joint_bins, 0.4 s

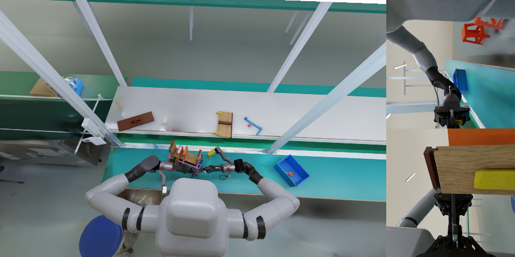R joints 36 56 -73 -90 109 52 55, 277 -43 203, -18 98 11, -5 11 -99, 6. L joints -30 59 63 -109 48 -46 14, 266 0 208, -8 -99 -11, -5 11 -99, 6. Camera 12 8 1196, 49 1 -87, 6 -100 2

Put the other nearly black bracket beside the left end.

128 128 128 128 128 128 128 91 128 128 128 128 128 128 128 0
